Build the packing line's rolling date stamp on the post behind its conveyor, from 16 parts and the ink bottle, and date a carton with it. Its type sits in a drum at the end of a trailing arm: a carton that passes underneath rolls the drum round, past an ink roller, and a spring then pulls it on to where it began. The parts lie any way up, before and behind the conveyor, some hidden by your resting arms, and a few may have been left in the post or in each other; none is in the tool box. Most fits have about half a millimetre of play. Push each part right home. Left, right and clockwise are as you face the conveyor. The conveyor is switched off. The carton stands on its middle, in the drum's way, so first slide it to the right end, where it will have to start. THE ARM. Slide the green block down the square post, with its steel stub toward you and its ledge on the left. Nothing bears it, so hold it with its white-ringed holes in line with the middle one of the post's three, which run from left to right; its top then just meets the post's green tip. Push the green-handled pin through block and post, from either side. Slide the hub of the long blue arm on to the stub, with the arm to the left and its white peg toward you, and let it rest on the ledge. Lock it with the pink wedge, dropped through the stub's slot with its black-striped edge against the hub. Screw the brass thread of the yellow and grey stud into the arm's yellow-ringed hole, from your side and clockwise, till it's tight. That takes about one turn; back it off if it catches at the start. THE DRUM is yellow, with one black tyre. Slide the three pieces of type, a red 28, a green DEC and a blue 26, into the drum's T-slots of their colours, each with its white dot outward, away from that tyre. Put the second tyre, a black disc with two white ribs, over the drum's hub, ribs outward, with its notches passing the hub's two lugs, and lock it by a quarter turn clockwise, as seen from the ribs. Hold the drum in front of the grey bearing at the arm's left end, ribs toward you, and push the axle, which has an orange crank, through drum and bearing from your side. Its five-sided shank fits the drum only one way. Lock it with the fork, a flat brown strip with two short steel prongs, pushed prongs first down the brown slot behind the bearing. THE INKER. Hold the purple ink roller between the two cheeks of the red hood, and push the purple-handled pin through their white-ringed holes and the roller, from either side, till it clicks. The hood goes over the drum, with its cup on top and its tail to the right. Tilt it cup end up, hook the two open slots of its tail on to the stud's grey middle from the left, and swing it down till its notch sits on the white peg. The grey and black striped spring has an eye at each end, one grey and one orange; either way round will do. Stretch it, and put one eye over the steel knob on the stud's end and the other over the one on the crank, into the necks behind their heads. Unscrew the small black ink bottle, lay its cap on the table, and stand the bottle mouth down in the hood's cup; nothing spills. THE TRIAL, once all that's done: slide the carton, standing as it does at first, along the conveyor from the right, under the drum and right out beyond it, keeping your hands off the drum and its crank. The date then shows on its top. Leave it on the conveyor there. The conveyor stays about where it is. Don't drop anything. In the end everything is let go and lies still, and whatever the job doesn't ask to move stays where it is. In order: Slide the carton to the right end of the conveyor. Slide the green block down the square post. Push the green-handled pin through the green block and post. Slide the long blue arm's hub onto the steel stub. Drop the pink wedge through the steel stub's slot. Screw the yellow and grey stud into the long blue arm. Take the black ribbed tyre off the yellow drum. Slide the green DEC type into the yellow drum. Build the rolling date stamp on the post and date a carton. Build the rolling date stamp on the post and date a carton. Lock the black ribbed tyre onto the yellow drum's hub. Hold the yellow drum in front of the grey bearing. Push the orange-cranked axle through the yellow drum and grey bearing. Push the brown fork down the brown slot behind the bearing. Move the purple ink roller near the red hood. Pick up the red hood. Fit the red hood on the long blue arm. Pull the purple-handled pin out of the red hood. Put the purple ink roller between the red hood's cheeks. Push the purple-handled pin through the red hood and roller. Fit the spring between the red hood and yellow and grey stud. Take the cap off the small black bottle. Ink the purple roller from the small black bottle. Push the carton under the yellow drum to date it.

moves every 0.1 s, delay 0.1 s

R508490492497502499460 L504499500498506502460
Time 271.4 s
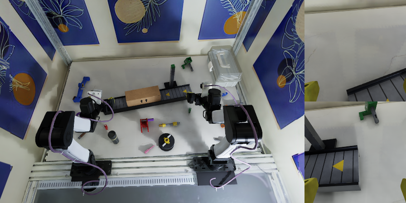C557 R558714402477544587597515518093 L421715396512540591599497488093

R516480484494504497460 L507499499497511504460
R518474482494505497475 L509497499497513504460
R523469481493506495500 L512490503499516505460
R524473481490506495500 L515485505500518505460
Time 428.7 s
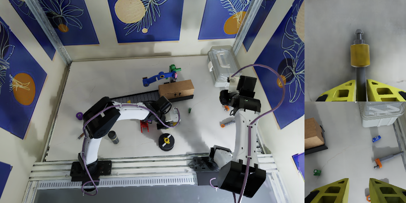C557 R583680373506574567600500492021 L517734359548587506514499401009

L499500499500500500492
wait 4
R492500508502493497534 L499490500
R484501515505486493534 L499480500
R478501520506482490519 L493466500503501499492
R476502523508480488500 L488453501505503499492
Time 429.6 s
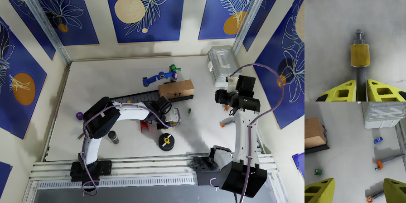C557 R581679374503572569600497498054 L517733359548588506514499401009

R481506520507483490500 L487449503507504498492
R483508518506485490500 L483447504510507497492
R482507517506485490500 L477451503512509498492
R479507518507484490500 L472455502513510499491
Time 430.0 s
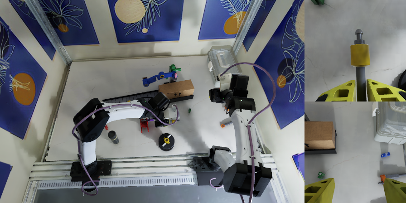C557 R574678379497568573598489515054 L515721359550586509511505401010

R479507517507484490500 L467456502514511499491
R478507516508484489500 L466458502514511499491
R478506516508485489500 L467461501514512500491
R476506515509485489500 L466462500515512500491
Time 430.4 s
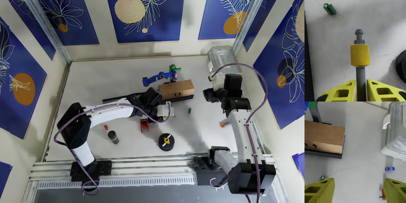C557 R567679382490564576593480530054 L507707359554583516503517401010

R475505515509484489500 L465462499516513500491
R477506513509486490500 L466468498514512500491
R475505512510485490500 L466467498515513500491
R473505511511484489500 L465467497516514500491
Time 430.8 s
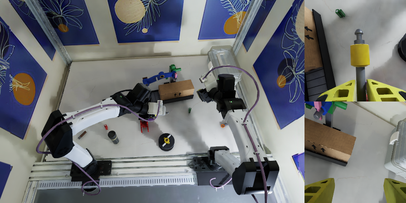C557 R559679385483559579586469542054 L498696360557579522494531405010

R476504510510486491500 L470473495514514500491
R473503509511485490500 L469471493514515499491
R470503509512485490500 L469471491515517498491
R473505507510487491500 L474477490512515499491
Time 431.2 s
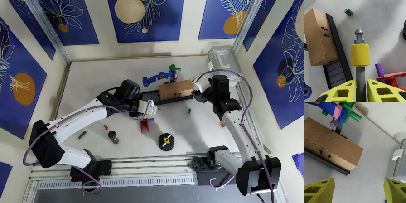C557 R551679386475554580576459551054 L489687361559575529486545412010

R471504506511486491500 L472475489514516498491
R469503504513484490500 L471474489515518498492
R475503503511487492500 L476482490512515498491
R471503501512486491500 L475482489513516498491
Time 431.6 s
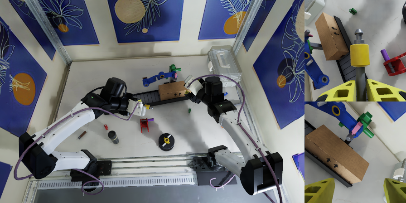C557 R541679387466549580563448558054 L479680361562570534478557421010

R467502500514485491500 L474485487515519498491
R459503496517482490500 L480489487511516498491
R458503494518481490500 L489491488508513498491
R459500492519481490500 L500494487504511498492
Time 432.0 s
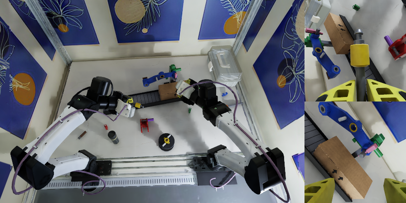C557 R530679385456543579548437561054 L471676361565566537472566431010

R459497490520482491500 L502498488501508498491
R459496487521482492500 L502498489500506498491
R459497484522482492500 L501498490500505498491
R461497481522483493500 L501497492500504498491
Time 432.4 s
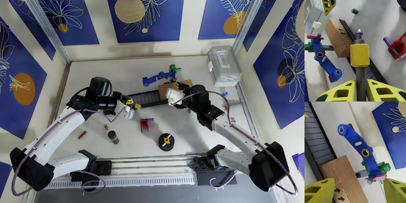C557 R517678380443535575530424558054 L471676360567565534468568434010

R461496478523483494500 L500497495501503498492
R463494475523483495500 L500498497
R465494473524484496500
R477495482518489497500
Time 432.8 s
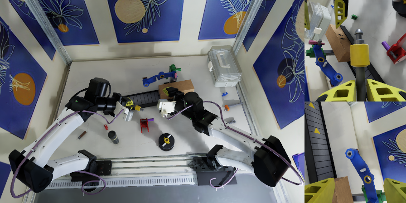C557 R505677371430525567514413547054 L472675358570564532467569436010

R479495479518490498500
R478495476519489499500
R481498477516490499500
R482499476516490499500
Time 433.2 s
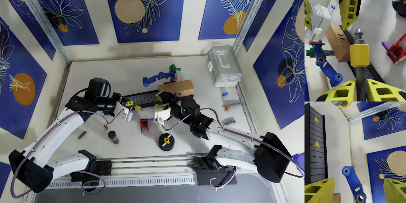C557 R497676364422517560506406534054 L472675358570564532467569436010

R485496477516491500500
R484498474516491500500
R490500482512494501500
R493500486510496501500
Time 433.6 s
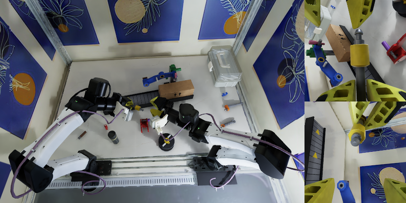C557 R491674356416510553502402522054 L472675358570564532467569435010

R495500487509496501500
R494501485509496501500
R495502486508496501500
R496503488507497501500
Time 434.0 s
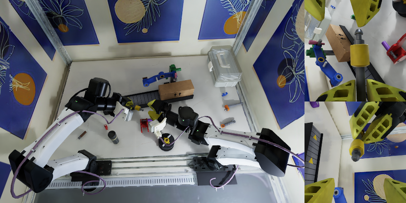C557 R489673352413506550501401514054 L472675358570564532467569435010

R497503489506497501500
R498504489506497501500
R498504489506497501500
R498505490505498501500
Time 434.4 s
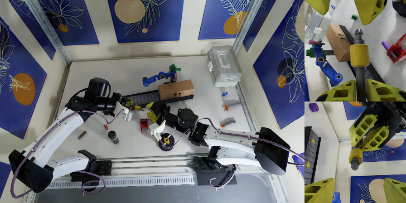C557 R488672350412504547501400509054 L472675358570564532467569435010

R499505493504499501500
R500505495
R502506497
R502506497
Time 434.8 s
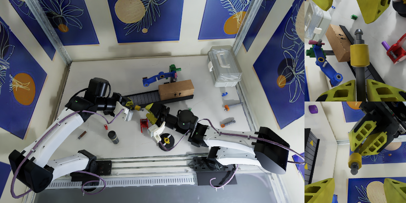C557 R487672348411502546501400507054 L472675358570564532467569435010

R502506497
R502506497
R501505498
hold
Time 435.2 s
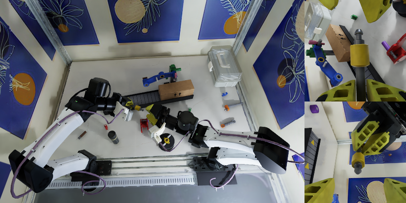C557 R488673348411502546501400506054 L472675358570564532467569435010

hold
hold
hold
hold
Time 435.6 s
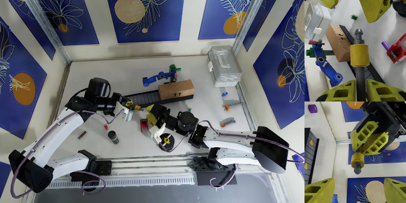C557 R488673348411500546502400505054 L472675358570564532467569435010

R500502500
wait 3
R491501506500499500500
R483501510501499500500
R482499511502498501500
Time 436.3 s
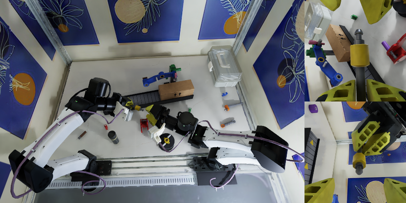C557 R487675348411502546500400506054 L472675358570564532467569435010

R482485512504498504500
R483473511505498508500
R482473509505498507500 L503498498
R484477508504498506500 L503498499
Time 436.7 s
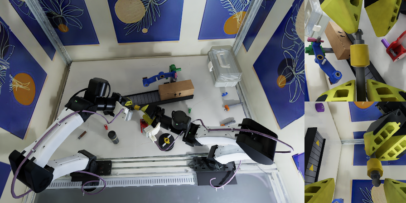C557 R482679351411505546498400506054 L471676358569565533467568435010

R486479506504498505500 L503498499
R487479506503498505500 L502498499
R487480505503498505500 L502498499
R487481505503498505500 L502498499
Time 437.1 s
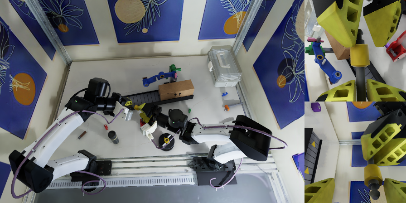C557 R479678353411504546499400505054 L471676358569565533467568435010

R489482505503498505500 L502498499
R491482503502498504500 L502498499
R493482502502498504500 L502498500
R494481502502498504500 L502498500
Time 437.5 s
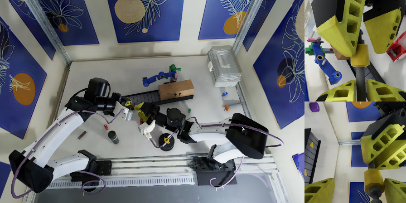C557 R477678354411503546499400505054 L471676358569564533467568435010

R495483501502498504500
R495484501502498504500
R496487501502498503500
R497492500
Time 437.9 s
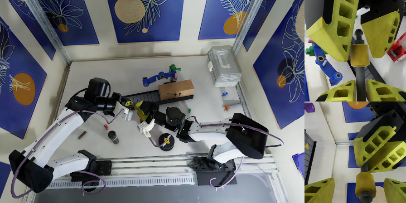C557 R476675354411500546502400504054 L471675358570564532467569435010

R499497500
hold
hold
hold
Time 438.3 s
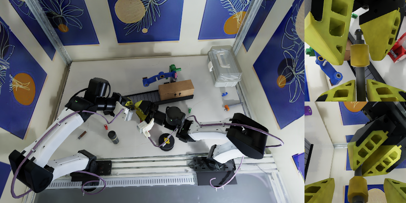C557 R475673353410499544503400503054 L471675358570564532467569435010

hold
hold
R501500501500501500460
R501501501500501500460
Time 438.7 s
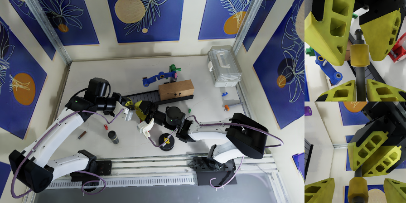C557 R475673353410499544503400503046 L471675358570564532467569435010

R501501501500501500473
R501500501500501500490
R501500501500501500490
R501499501500501500490
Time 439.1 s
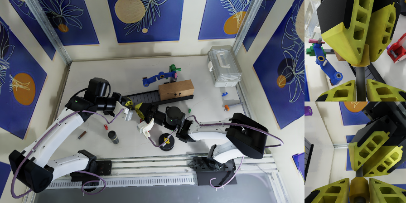C557 R475674353410499544503400503020 L471675358570564533467569435010

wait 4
L500500500500500500516
L500500500500500500516
L492493497500500500514
L485487493
R511505509500508500490 L475479488
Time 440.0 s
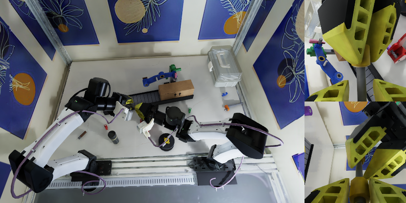C557 R475674353410499544503400503020 L471674358570563533468569435025

R523511518500516499490 L467476482
R523512518500515499490 L473484481498502503500
R530516521500519499490 L484497481496503503500
R535515525501523500490 L492509483494504504500
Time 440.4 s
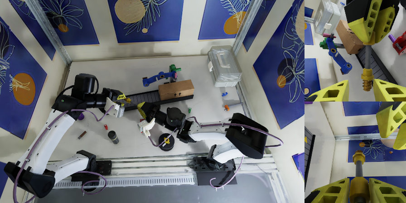C557 R478676357415501553501400504020 L464664358571560538471573438025

R530510520501519501490 L494512487494503504500
R532512523501521500490 L495510489495502503500
R535514526501523500490 L496509491496501503500
R530514521501519500490 L496508492496501502500
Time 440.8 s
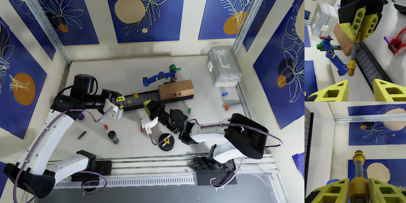C557 R486679363426501567501400502020 L464665356571562535469571437025

R533519523500521498490 L496507493497501502500
R536520524500523498490 L497505495
R530516519501519499490 L497503497
R535519520500521498490 L498502498
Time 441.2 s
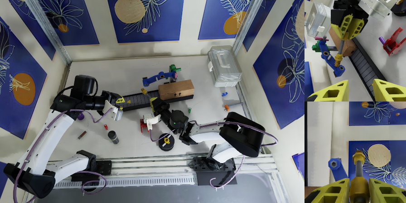C557 R493683370440501580500400502020 L463667354570564532467569435025

R538519520501523499490
R533515516501519499490
R536517518500521499490
R537515518500521499490 L500502501
